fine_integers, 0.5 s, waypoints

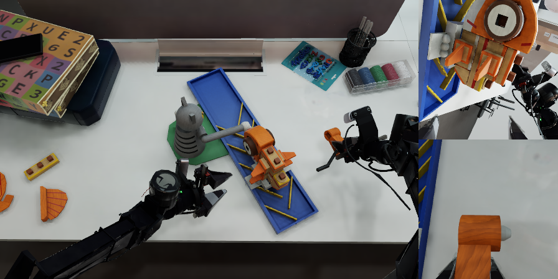R 431 -326 111, 56 45 -69, 44 -87 -21, 24. L 306 -19 137, 45 -81 -37, 41 -18 89, 52. Camera 5 1 938, 47 2 -88, 0 -100 -2
43069,-32589,11058,-25440,-4894,-9785,2383,30563,-1946,13668,18109,7410,1508,5248

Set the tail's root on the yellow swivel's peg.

33728,-25437,14163,-23403,-3918,-9907,56,29988,-11887,16173,19021,6958,2476,5138
